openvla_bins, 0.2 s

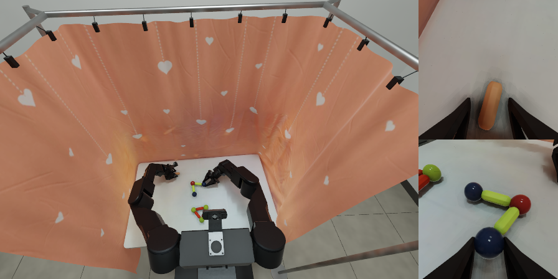R -30 317 1313, -77 63 11, -50 -70 51, 33. L -256 259 1384, 55 31 78, 41 71 -57, 45. Camera 1252, -1 -63 -78

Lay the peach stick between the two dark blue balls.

128 128 128 128 128 128 58 129 128 128 128 128 126 25
